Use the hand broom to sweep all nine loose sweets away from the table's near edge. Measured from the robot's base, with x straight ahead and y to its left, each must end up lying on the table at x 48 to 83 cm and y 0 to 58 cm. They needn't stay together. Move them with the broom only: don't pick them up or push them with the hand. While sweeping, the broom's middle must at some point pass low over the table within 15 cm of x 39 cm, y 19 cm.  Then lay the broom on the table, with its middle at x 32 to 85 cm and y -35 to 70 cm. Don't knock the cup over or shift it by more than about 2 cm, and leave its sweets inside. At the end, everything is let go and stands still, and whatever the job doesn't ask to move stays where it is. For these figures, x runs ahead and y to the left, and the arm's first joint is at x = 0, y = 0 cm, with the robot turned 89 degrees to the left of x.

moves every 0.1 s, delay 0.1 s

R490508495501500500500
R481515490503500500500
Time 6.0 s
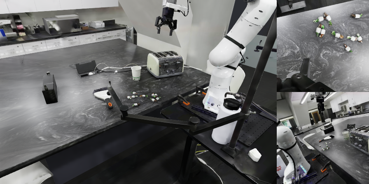C531 R539574545489595469408478466088e623500474

R471523485504500500500
R465529482505501499500
R464530481505502500500
R463530481505502500500
R464529482505502500500
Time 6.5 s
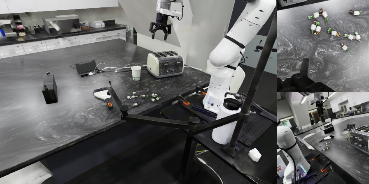C531 R527583540491597475409482463088e621499475

R464529482505502501500
R472522486503502501500
R473523486503503501494
R471524486504503501494
R466527484505503500495
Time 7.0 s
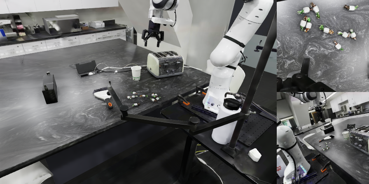C531 R516592534491598481409484462082e617499477

R473522486504502500500
R473523486504502500500
R472524488505502500500
R469527487506502499500
R475523489505501499500
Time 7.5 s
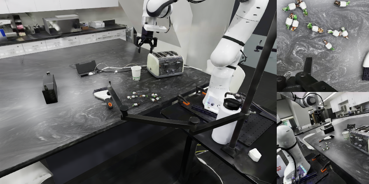C531 R504601528490598486408485463082e611499480

R473524489505501499500
R470524489506501499500
R466526488506501499500
R470520490505501499500
R468521489504501500495
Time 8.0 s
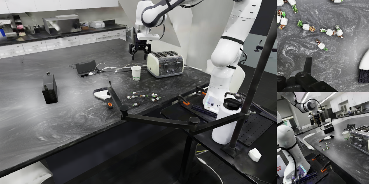C531 R495610522492599492408489461082e604500484

R466522490505502500495
R462525488505502500500
R469521489504501500500
R467522488504501500500
R465523489504501500500
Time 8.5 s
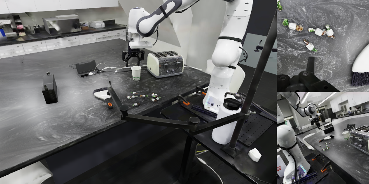C531 R485618517492600497408492461077e595503490

R461525487505501500500
R467521489504501500500
R466522488504501500500
R464524488504502500500
R460526486505502500500
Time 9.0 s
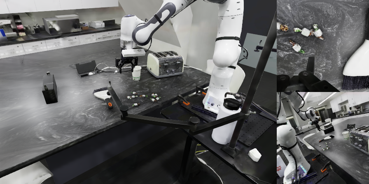C531 R474627511493600503408495460077e584507495

R466522489504502500500
R465524489504501500494
R464525491504501500494
R461527490505501501500
R468523492504502500500
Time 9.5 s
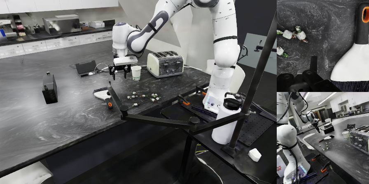C531 R463635505493599508408497460071e573514497

R468526492504502500500
R468529493505501500500
R466533492505501500500
R472528494504501500500
R476532496504502500500
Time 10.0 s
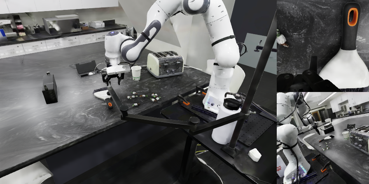C531 R453647500493599512408499460071e562524497

R480532500504502500500
R482532502504501500500
R484529501503501500500
R486521502
R489517503
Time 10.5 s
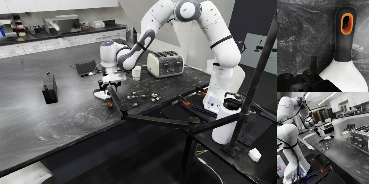C531 R449657499495599515408501461071e555531497

R491514504
R493513504
R495512504
R495512503
R496511503
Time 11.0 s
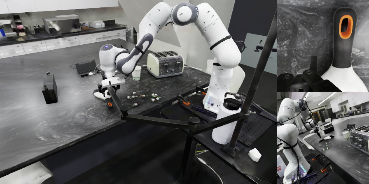C531 R448661499495599515408501461071e552534497

R495511503
R496509503
R496507503
R496504503
R496502503
